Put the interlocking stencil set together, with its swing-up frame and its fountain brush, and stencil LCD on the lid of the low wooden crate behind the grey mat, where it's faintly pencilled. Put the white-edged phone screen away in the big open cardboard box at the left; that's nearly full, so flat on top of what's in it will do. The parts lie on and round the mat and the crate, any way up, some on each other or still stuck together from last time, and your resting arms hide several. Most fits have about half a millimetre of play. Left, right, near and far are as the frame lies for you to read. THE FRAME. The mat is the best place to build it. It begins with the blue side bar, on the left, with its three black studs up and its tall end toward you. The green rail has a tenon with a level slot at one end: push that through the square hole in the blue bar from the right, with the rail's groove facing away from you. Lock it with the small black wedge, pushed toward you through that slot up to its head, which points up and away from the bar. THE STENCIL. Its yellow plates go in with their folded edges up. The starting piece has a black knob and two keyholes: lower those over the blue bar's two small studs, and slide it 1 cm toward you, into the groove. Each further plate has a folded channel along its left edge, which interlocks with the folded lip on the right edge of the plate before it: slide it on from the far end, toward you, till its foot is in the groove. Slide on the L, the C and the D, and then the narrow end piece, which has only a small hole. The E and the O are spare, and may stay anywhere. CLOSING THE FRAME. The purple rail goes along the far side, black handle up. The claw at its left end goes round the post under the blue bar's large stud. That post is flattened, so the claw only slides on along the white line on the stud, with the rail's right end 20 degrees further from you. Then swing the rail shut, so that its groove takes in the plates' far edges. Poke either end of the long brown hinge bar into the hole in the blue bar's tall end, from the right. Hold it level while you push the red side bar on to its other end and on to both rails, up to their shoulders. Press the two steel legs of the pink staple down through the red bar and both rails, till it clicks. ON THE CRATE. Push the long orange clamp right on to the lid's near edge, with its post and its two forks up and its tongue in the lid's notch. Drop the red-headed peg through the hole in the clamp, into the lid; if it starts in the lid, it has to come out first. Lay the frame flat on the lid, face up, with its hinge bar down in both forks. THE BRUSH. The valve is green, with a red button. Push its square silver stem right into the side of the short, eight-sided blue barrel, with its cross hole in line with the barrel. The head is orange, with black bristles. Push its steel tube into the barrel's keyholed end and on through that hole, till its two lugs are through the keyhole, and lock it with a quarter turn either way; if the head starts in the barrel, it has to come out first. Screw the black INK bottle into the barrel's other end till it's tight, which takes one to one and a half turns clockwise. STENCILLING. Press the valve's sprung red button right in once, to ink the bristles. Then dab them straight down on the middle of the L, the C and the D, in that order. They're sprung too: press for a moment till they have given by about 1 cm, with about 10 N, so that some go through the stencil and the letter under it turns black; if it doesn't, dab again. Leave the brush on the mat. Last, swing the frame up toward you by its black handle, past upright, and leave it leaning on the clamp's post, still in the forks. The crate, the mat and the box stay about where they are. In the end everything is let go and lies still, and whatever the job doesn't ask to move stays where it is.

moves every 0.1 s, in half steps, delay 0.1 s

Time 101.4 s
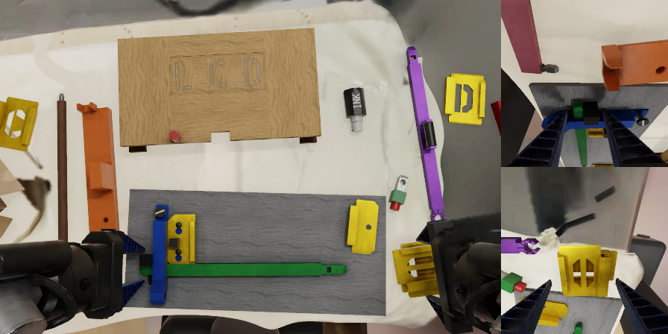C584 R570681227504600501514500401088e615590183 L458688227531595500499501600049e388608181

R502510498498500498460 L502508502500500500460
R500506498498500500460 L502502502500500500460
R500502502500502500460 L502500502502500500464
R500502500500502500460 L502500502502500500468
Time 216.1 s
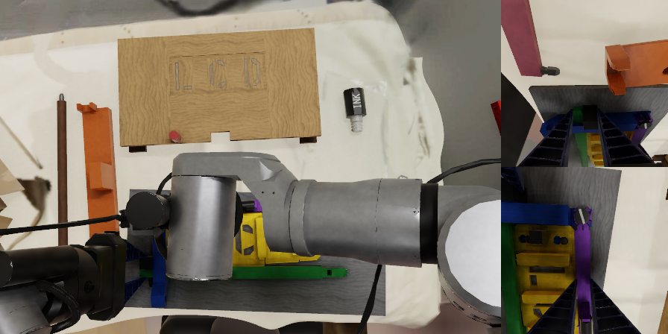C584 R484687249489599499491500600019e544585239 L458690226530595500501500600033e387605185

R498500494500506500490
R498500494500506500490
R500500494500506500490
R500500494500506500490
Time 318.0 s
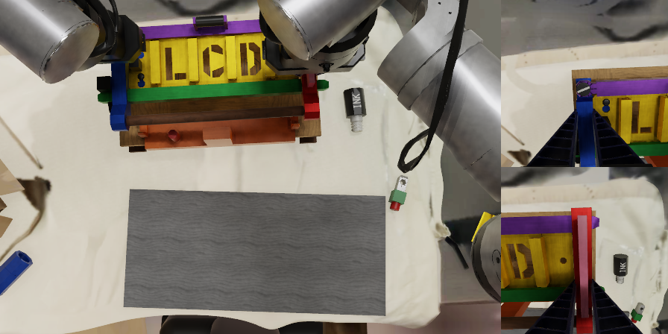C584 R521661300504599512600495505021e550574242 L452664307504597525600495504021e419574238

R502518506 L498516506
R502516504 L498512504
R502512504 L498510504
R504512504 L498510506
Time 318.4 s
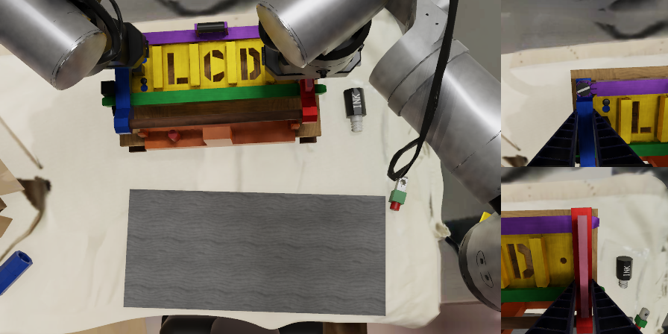C584 R521665299504599512600495505021e549576241 L452668306504597525600495504021e420576238

R502512504 L498510506
R502512504 L498508504
R502508506 L498504506
R504502506 L498500506
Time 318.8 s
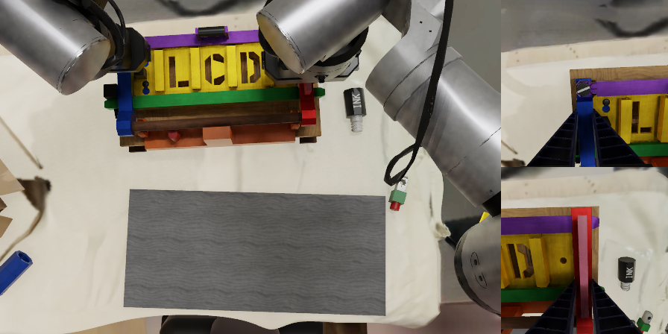C584 R521668299504599512600495505021e548578241 L452671306504597525600495504021e420578238

R504498506 L498496508
R502498506 L498494508
R502498508 L498494508
R502496508 L498494508
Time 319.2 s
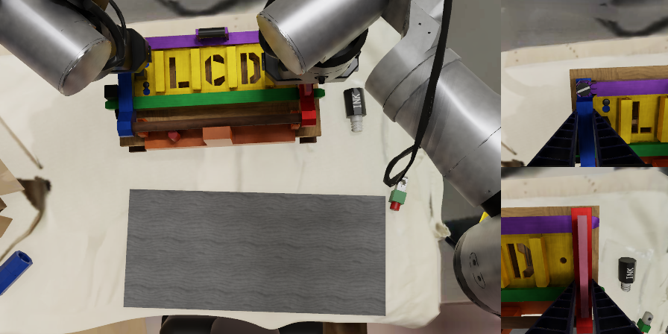C584 R521668299504599513600495505021e548578241 L453672306504597525600495504021e420578238

R502496506 L498494508
R502498504 L498494506
R502498504 L498496504
L498498502
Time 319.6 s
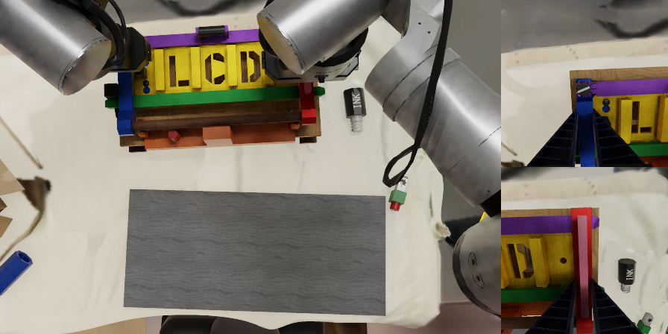C584 R521668300504599513600495505021e548578241 L453671307504597526600495504021e421578238

L498498502
hold
hold
R500506498498498502490 L498504502498500502490
R500512498 L498510502
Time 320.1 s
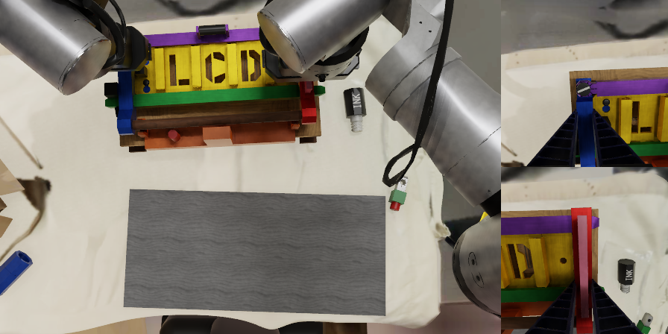C584 R521668300504599513600496505021e548578241 L453671307504596526600495504021e421578238

R502516496498502500490 L500514500496502502490
R500512496 L500512498
R502512498 L498514496
R502516498 L500516496
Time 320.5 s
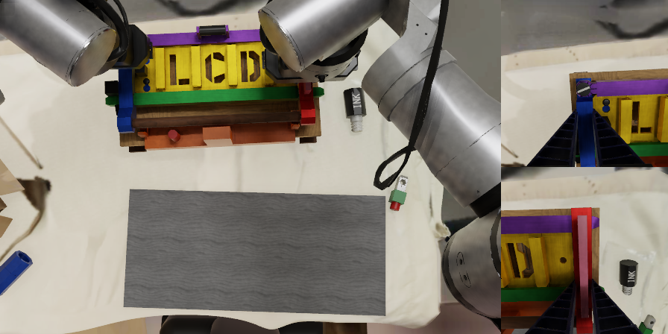C584 R521670300503599512600496505021e546579241 L452672308503597525600496503021e424579239

R502514498 L500516496
R502514498 L500516496
R502516498 L500518496
R502514496 L500516496
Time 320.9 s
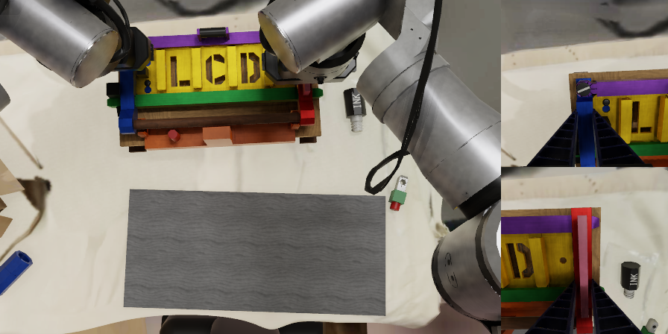C584 R521672300503599512600496505021e545581240 L453675308503597524600496503021e425581239

R502510498 L500512498
R502510498 L500512498
R502508498 L500510498
R502506498 L500506498
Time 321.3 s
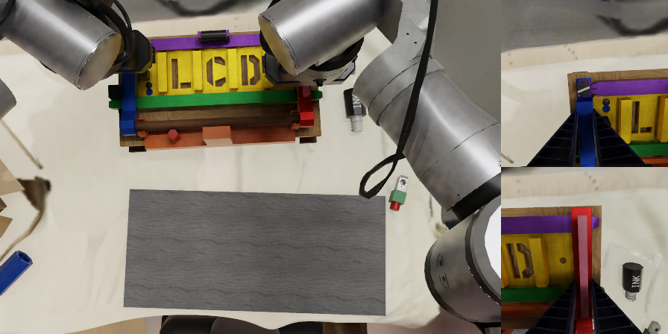C584 R521674300503599512600496505021e544582240 L453677307503597524600496503021e425582239

L500504498
L500504498
L500504498
L500504498
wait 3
R502502498498500500514 L500502500500500500514
R502502498498500500512 L500500500500500500512
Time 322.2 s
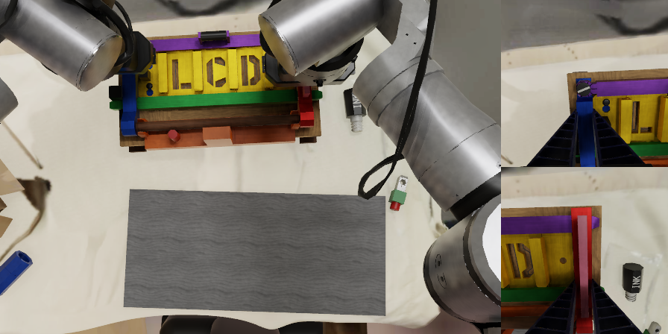C584 R521674300503599512600496505022e543582240 L453677307503597524600496503022e425582238

R500502498500500500509 L500500500500500500509
R492502498 L506500496
R492502496 L506500496
R494500498
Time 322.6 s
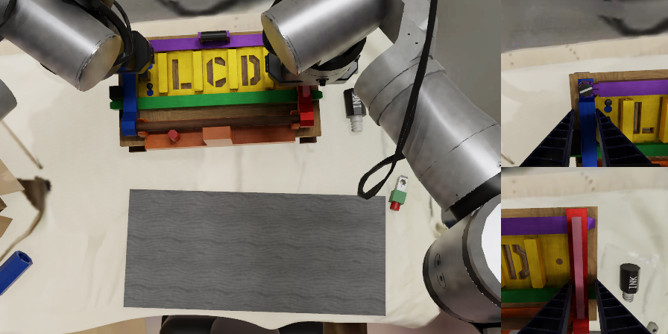C584 R522674300504599512600495505032e543582240 L452677307503597524600497503031e425582238

R496500498
hold
hold
hold
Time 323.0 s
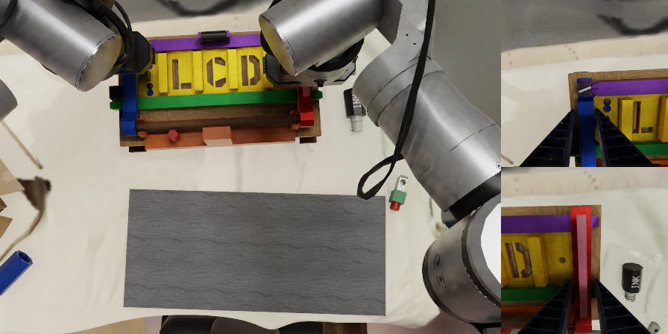C584 R522674300504599512600496505032e544582240 L452677307503597524600496503031e425581238

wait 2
R500486500 L498472494
R498474498 L497442486
R498472498 L500442490
R496468496 L491470470500510502517
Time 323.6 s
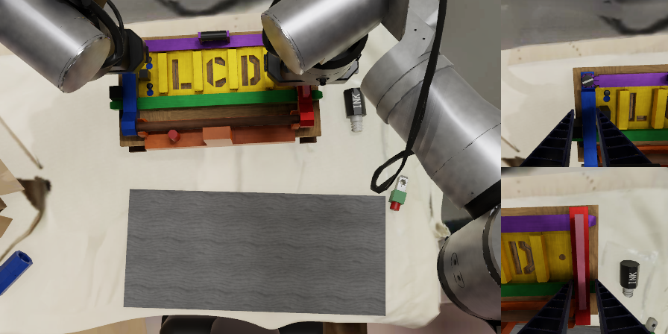C584 R522671299503599512600496505032e547579241 L451669305503597524600496504031e418577237

R498460496 L475488447498514504517
R496454498 L463492436496516506510
R496470498 L482498457496512504500
R496488500 L482500459498512502500
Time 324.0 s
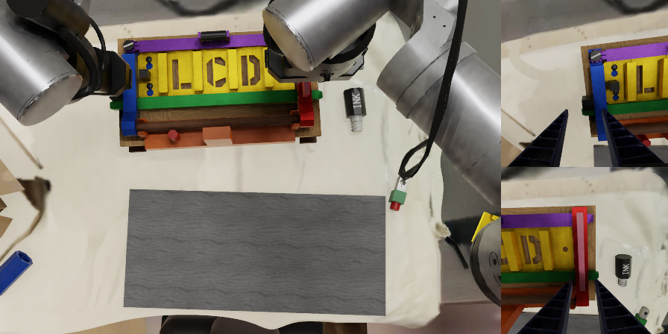C584 R522664299504599512600496505032e551576241 L447667296502597522600499496048e409572234

L471500447496516504500
L461502436496518506500
L478500455498512504500
L478502455496512502500
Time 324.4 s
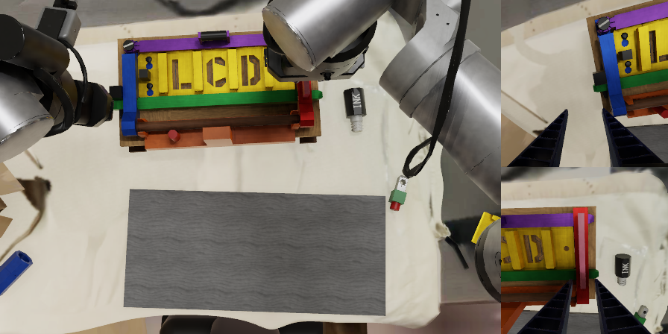C584 R522663298504599512600496505032e552575242 L440666285501598520599502485048e400569229

L471500447496516504500
L463502436496518506500
L480500455496514502500
L478502457496512502500
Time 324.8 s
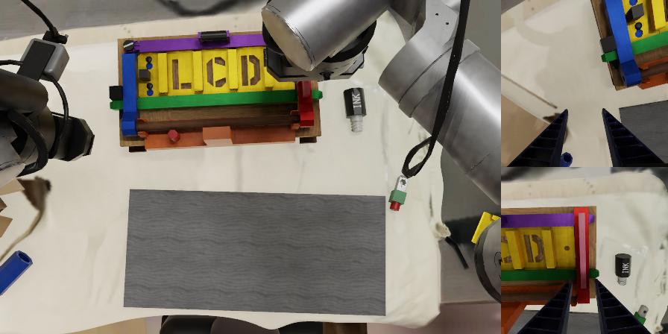C584 R521663298504599512600496505032e551575242 L434666275501599517597504476048e394566224

L471500447496516504500
L463502434496518504500
L478502457498512502500
L476502457496512502500
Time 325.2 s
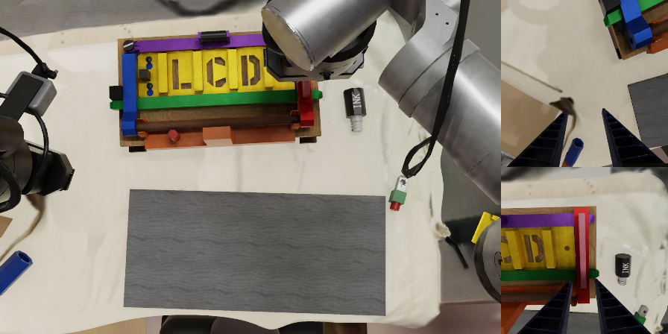C584 R521663298504599512600496505032e551575242 L428666265500599515594505466048e388563218

L471500447496516502500
L461504436496516504500
L478504455496512502500
L478504455496512502500
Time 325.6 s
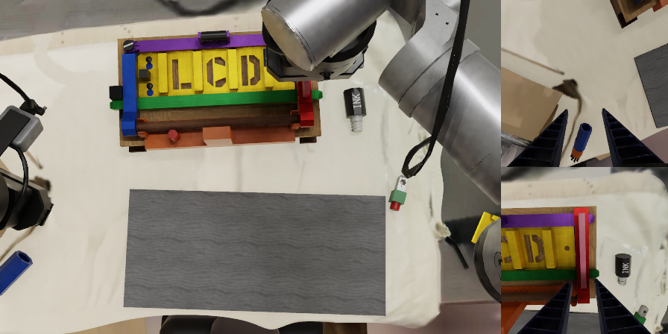C584 R521663298504599512600496505032e551575242 L422666255499599512590506456048e384560211

L473506447496516502500
L463510436494518504500
L476508457496512502500
L478514459498510502500
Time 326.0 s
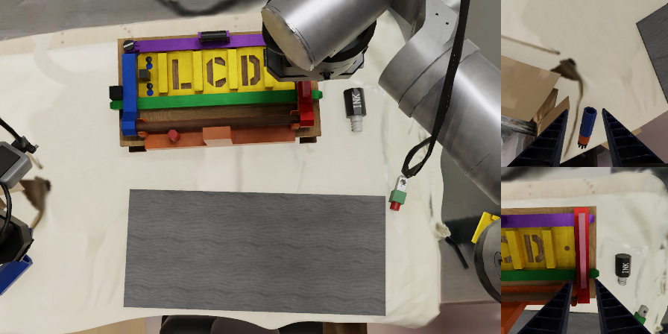C584 R521663298504599512600496505032e551575242 L416667244498600509585506447048e380557205

L472522451498514502500
L469528438494516502500
L478520457496512502500
L484520467496508502500
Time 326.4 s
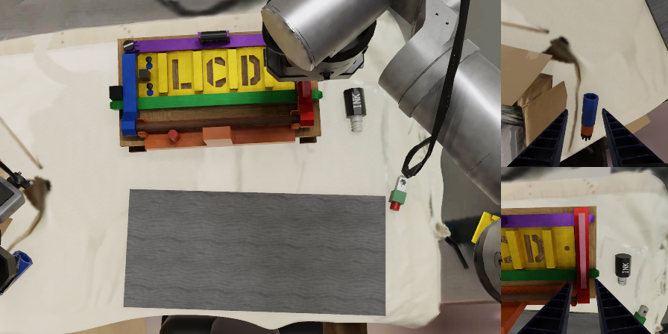C584 R521663298504599512600496505032e551575242 L410671235498600507579506439048e378556200

L485520473498508500500
L483520473498508500500
L487516477498506500500
L491514482498504500500
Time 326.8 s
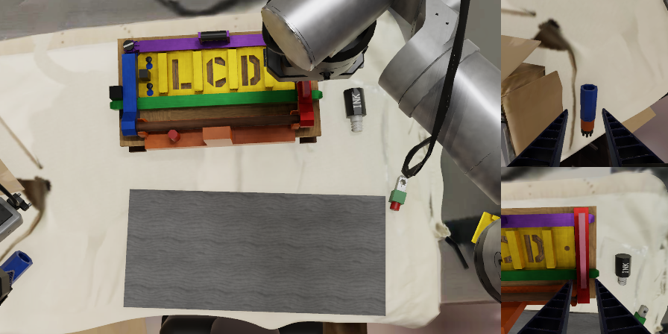C584 R521663298504599512600496505032e551575242 L407675229498600505576505435048e377557198

L491510486
L492510490498504502500
L492508490
L492508490500504500500
